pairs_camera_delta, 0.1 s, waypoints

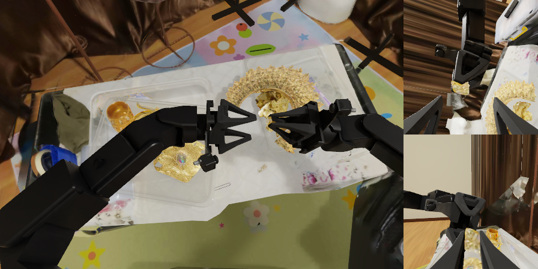R 153 -28 530, -96 -15 -24, 4 -90 42, 17. L 99 -14 537, 100 1 2, -2 65 76, 59. Base. Camera 735, -6 -43 -90

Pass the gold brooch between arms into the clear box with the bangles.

R: position x=+0 y=+1 z=-3 rotation rx=+0.0 ry=-0.1 rz=+0.1 grip=-14 | L: position x=+16 y=-6 z=-12 rotation rx=+2.7 ry=+2.3 rz=+0.8 grip=+1
